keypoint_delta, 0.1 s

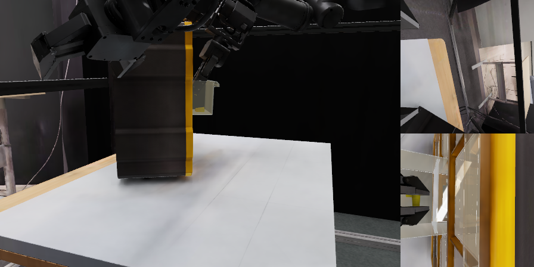R -13 42 853, -49 87 -8, -17 0 99, 18. L -170 9 460, -66 57 49, 59 -1 80, 107. Camera 224, 0 19 98, 100 0 0

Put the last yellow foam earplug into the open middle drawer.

R501495500503499485498499516
